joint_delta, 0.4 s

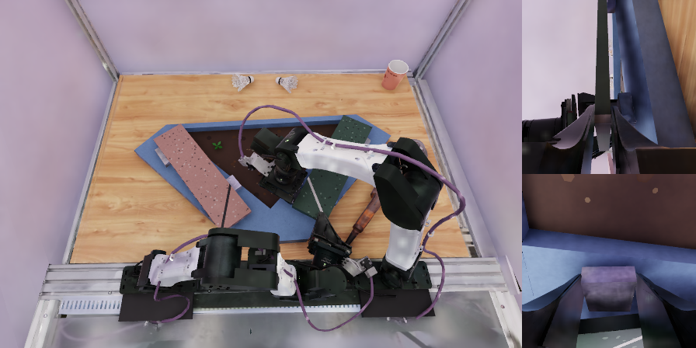R joints 50 110 79 -54 2 -10, 227 -53 50, 9 4 -100, 86 -51 6, 47. L joints -96 133 60 61 -70 79, 136 -131 76, 91 -41 -8, -7 4 -100, 13. Camera -122 44 838, 46 -1 -89, -2 -100 0

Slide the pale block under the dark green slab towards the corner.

R506493488503475508515 L500500500499500500487
